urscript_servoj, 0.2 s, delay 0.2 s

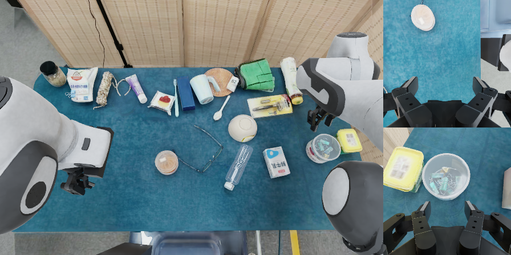R joints -8 41 -6 -87 -13 105 100, 586 -444 107, -41 -20 -89, -46 89 2, 54. L joints 0 -41 0 -154 1 112 44, 323 249 313, -2 2 -100, -100 0 2, 85. Camera 236 2 844, 37 3 -93, 10 -100 0
servoj([-0.1362, 0.7121, -0.0993, -1.5120, -0.2305, 1.8355, 1.7498]) # right
rq_move(94) # right
servoj([-0.0027, -0.7158, -0.0053, -2.6837, 0.0128, 1.9468, 0.7708]) # left
rq_move(0) # left

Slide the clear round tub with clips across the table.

servoj([-0.1313, 0.7699, -0.1097, -1.4431, -0.2281, 1.8078, 1.7783]) # right
rq_move(93) # right
